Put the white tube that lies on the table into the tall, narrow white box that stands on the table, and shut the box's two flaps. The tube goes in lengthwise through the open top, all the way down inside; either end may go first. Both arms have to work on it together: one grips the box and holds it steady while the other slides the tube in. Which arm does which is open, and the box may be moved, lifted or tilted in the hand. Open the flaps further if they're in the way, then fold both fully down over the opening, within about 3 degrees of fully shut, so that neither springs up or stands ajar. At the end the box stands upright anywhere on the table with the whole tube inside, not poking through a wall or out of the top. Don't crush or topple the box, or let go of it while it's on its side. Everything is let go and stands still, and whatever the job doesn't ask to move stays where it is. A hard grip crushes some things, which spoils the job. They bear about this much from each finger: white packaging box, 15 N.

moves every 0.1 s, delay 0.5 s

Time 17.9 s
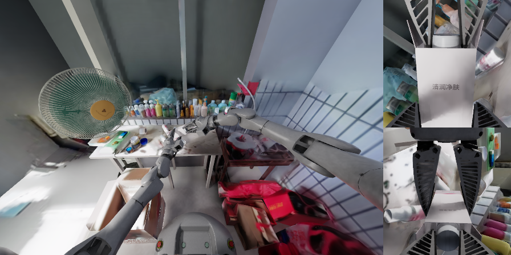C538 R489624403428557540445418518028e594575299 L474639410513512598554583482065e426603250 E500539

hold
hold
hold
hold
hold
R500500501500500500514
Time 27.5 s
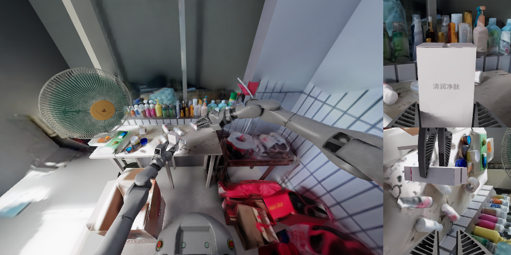C538 R507610398427556538446418518021e608568294 L469649396528518594596501472065e431605235 E500539

R500500500500500500540 L499500500500500500527
R500500500500500500531 L500501500500500500516
R500500500500500500513
R500500500500500500506
hold
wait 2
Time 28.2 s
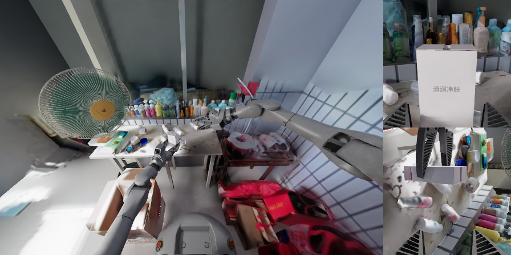C538 R508610398427556538446418518064e608568294 L469649396528517595596501472091e431605234 E500539

L497499491
L495497482
L491497468
L489497459
L490500462
L493502469
L496502482
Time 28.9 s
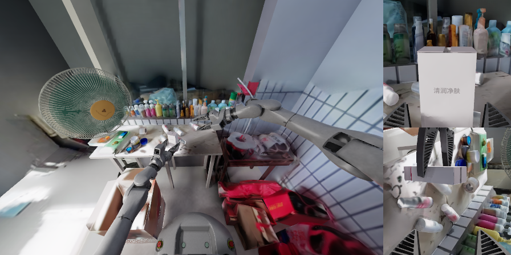C538 R507610398427556538446418518069e608568294 L468648395528517595596501472091e430605232 E500539

L499502492
L500501498
hold
hold
hold
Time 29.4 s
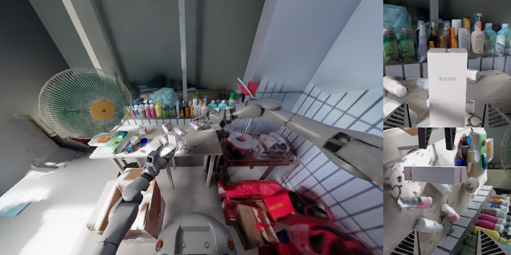C538 R507610398427556538446418518069e608568294 L464646379527517595596501472091e428602218 E500539

hold
hold
hold
hold
hold
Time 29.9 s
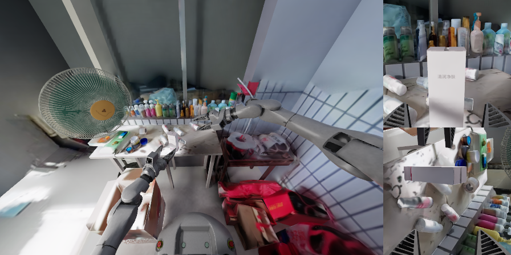C538 R507610398427556538446418518069e608568294 L464646379528517595596501472091e428602217 E500539

hold
hold
hold
hold
hold
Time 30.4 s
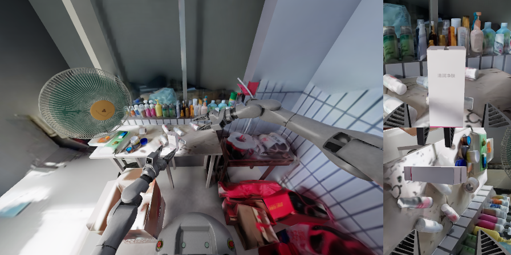C538 R507610398427556538446418518069e608568294 L464646379528517595596501472091e428601217 E500539

hold
hold
hold
hold
hold
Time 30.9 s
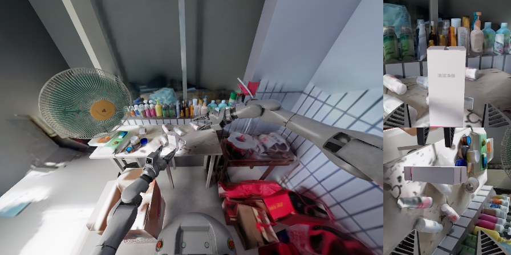C538 R507610398427556538446418518069e608568294 L464646379528517595596501472091e428601217 E500539

done
